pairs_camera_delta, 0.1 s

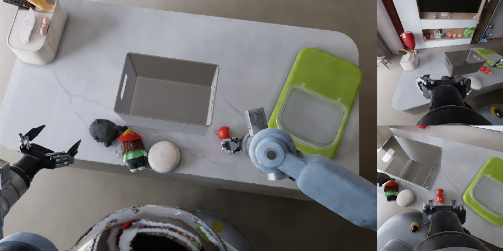R 139 42 1012, -12 -3 99, 97 -21 11, 72. L -326 18 903, 30 -55 78, 93 36 -10, 104. Camera 1078, 0 -30 -96

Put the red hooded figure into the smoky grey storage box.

R: position x=-6 y=-3 z=+4 rotation rx=-2.0 ry=+1.2 rz=-2.5 grip=+1
